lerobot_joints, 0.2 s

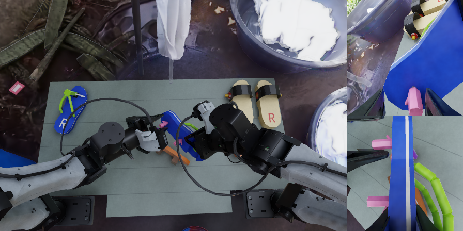R joints 49 72 41 -20 -12 28, 190 -65 264, 25 60 -76, 48 -76 -44, 20. L joints -50 90 23 46 6 38, 240 20 251, 51 -78 -35, -79 -27 -55, 40. Camera 55 3 883, 31 -3 -95, -3 -100 2
{"right_j1.pos": 49.0, "right_j2.pos": 72.2, "right_j3.pos": 40.9, "right_j4.pos": -20.0, "right_j5.pos": -11.9, "right_j6.pos": 28.2, "right_grip.pos": 20, "left_j1.pos": -49.9, "left_j2.pos": 89.7, "left_j3.pos": 22.9, "left_j4.pos": 46.0, "left_j5.pos": 6.5, "left_j6.pos": 38.4, "left_grip.pos": 41}

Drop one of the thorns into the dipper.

{"right_j1.pos": 49.0, "right_j2.pos": 72.2, "right_j3.pos": 40.9, "right_j4.pos": -20.0, "right_j5.pos": -11.9, "right_j6.pos": 28.2, "right_grip.pos": 0, "left_j1.pos": -49.9, "left_j2.pos": 91.2, "left_j3.pos": 22.9, "left_j4.pos": 46.1, "left_j5.pos": 6.6, "left_j6.pos": 38.1, "left_grip.pos": 40}
